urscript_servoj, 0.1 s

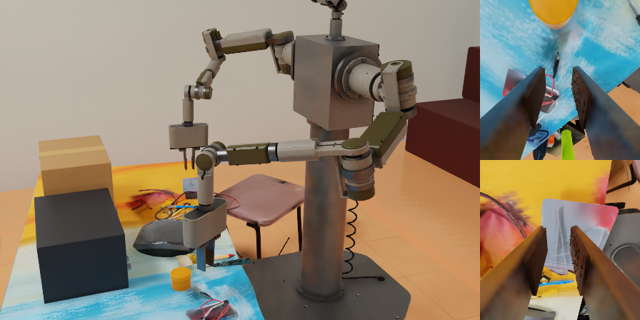R joints -18 38 -111 -106 -80 -25, 420 -351 109, 1 0 -100, -100 9 -1, 22. L joints 13 52 -77 -82 78 16, 573 377 103, 1 -3 -100, -82 -57 1, 26. Camera 946 1677 894, -32 -88 -34, -94 34 0
servoj([-0.3208, 0.6553, -1.9361, -1.8543, -1.4033, -0.4374]) # right
rq_move(189) # right
servoj([0.2345, 0.9051, -1.3392, -1.4388, 1.3622, 0.2845]) # left
rq_move(175) # left

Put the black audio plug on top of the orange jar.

rq_move(188) # right
servoj([0.3070, 0.9450, -1.2726, -1.3844, 1.3247, 0.4123]) # left
